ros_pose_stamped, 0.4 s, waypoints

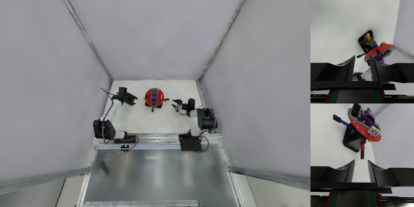R 336 -166 113, 38 91 -15, 61 -13 78, 43. L 334 207 170, 51 -23 -83, 69 -47 55, 45. Camera -146 2 970, 49 1 -87, -1 -100 -2
right_pose: {position: {x: 0.3360, y: -0.1664, z: 0.1130}, orientation: {x: -0.383, y: -0.655, z: -0.646, w: 0.087}}
right_gripper: {position: 0.0434}
left_pose: {position: {x: 0.3344, y: 0.2070, z: 0.1702}, orientation: {x: 0.840, y: 0.458, z: 0.176, w: 0.230}}
left_gripper: {position: 0.0449}

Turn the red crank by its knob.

right_pose: {position: {x: 0.3282, y: -0.1607, z: 0.1036}, orientation: {x: -0.398, y: -0.651, z: -0.640, w: 0.094}}
right_gripper: {position: 0.0437}
left_pose: {position: {x: 0.3345, y: 0.2070, z: 0.1702}, orientation: {x: 0.840, y: 0.458, z: 0.176, w: 0.230}}
left_gripper: {position: 0.0456}
